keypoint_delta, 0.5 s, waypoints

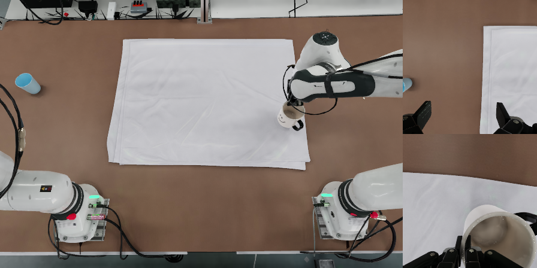R 368 914 495, 2 100 -7, 11 -7 -99, 8. L -502 589 716, 0 100 6, 100 0 -1, 89. Camera 1035, -1 93 36, 100 1 0

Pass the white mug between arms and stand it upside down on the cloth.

R465426515442486546450500566 L549537498518478488584510470
